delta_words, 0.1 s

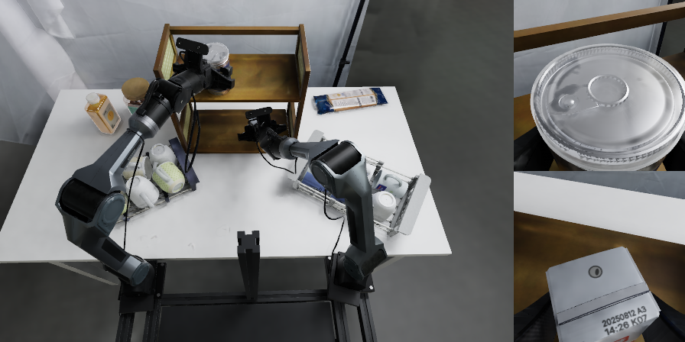R 7 816 642, -20 59 78, 97 -1 26, 56. L -106 546 628, 35 40 85, 92 0 -38, 70. Camera 900, 0 87 49, 100 0 0

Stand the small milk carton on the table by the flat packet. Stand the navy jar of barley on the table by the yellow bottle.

R right 0 tipaway 0 close 40 L left 2 up 6 away 2 tipaway 1 close 41
